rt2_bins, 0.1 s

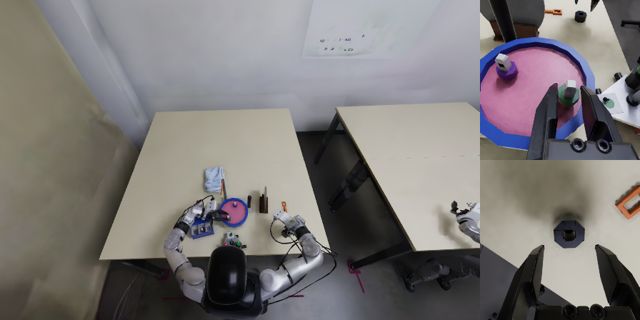R 253 -273 45, 6 10 -99, 72 -70 -2, 50. L 315 45 111, -2 -91 -41, -100 2 -1, 23. Camera -65 -41 1072, 62 1 -79, 0 -100 -2

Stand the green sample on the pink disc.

0 128 128 128 128 128 128 96 128 127 127 128 128 128 178
